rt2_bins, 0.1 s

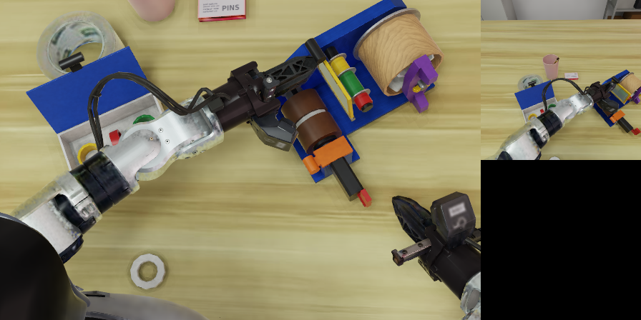R 203 -262 71, 74 55 -39, -45 83 33, 0. L 354 -159 132, 55 -82 -16, -5 -22 97, 0. Camera 1 -204 877, 30 15 -94, 6 -99 -14

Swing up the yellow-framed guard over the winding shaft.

0 128 128 128 128 128 128 255 128 128 128 128 128 128 255
